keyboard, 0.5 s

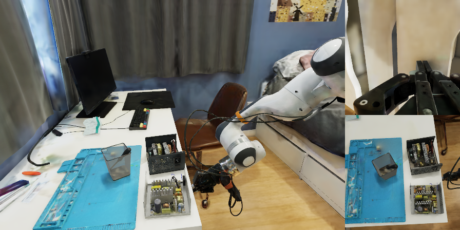R 64 635 639, -82 56 -10, -55 -83 -6, 1. Camera 535, -1 40 92, 100 2 0

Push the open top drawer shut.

> a1 x1
